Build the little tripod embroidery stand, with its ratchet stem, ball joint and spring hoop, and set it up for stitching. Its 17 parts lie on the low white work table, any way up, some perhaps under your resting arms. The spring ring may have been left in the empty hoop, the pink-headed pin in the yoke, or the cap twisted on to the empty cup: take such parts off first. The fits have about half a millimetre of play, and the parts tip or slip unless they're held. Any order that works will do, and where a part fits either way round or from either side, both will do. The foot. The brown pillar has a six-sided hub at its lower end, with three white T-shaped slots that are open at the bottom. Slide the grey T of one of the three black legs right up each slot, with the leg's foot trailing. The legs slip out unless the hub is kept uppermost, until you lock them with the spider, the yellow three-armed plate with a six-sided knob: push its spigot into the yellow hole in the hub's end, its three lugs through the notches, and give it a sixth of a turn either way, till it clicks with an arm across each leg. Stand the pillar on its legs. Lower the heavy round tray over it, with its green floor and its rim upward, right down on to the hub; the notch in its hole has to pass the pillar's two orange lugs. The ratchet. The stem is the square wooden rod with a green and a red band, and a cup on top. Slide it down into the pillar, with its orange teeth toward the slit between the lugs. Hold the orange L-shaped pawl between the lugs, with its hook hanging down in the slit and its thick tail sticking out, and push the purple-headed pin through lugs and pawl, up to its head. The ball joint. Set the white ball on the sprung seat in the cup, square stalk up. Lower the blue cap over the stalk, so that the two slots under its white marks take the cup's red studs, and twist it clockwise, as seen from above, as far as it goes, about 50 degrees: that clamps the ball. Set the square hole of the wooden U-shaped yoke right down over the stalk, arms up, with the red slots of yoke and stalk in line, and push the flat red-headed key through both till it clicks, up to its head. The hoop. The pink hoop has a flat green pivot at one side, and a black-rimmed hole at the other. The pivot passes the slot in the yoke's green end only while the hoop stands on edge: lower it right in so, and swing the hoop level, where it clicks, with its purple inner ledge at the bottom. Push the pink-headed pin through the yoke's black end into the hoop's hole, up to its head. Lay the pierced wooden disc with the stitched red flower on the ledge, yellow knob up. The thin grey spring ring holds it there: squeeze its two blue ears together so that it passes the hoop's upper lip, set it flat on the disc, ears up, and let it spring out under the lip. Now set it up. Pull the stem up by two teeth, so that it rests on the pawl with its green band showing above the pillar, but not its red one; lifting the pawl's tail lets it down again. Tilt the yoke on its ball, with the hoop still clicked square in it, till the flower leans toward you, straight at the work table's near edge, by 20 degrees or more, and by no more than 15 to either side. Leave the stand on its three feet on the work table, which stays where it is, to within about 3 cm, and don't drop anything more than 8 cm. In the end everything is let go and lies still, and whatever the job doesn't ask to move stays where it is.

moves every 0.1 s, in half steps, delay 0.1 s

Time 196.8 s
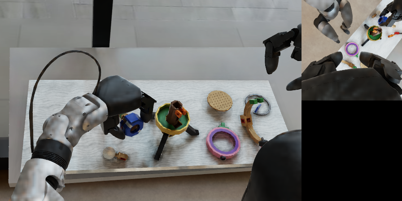C551 R572621366461589475427487567033e618614318 L510667365531595499576475560045e474641309

L498490504
L500494504
L500496502
hold
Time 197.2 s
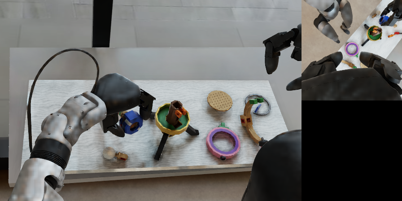C551 R572621366461589475427487567033e618614318 L510666366532595501576474560045e473641309

hold
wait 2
L506480503494498495490
L512460503491498489490
L524444506480496480490
